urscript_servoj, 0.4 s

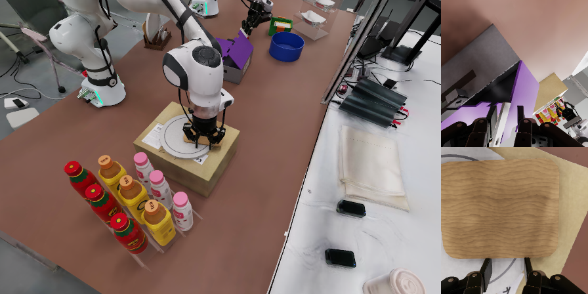R joints -2 21 -14 -107 5 127 -126, 608 -681 166, -2 1 -100, 94 34 -1, 45. L joints -8 14 -21 -136 -100 135 3, 443 135 156, 9 -87 -49, 81 -22 54, 26. Camera 846 -1122 841, -22 55 -80, 90 44 6
servoj([-0.0264, 0.3612, -0.2407, -1.8735, 0.0890, 2.2146, -2.1999]) # right
rq_move(122) # right
servoj([-0.1436, 0.2359, -0.3607, -2.3777, -1.7448, 2.3479, 0.0569]) # left
rq_move(178) # left

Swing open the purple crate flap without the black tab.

servoj([0.0259, 0.2744, -0.2359, -2.0093, 0.0617, 2.2799, -2.1328]) # right
servoj([-0.1112, 0.2400, -0.3560, -2.3149, -1.6780, 2.3146, -0.3876]) # left
rq_move(180) # left
